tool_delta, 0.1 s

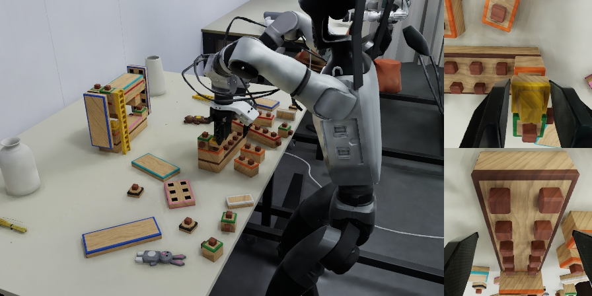R 27 587 1135, -15 94 -32, 90 0 -43, 74. L 3 541 1002, -3 100 2, -43 1 -90, 30. Camera 638, 0 49 87, 100 0 0

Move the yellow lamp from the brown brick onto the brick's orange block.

R500500500500500500501 L498500500500500500470
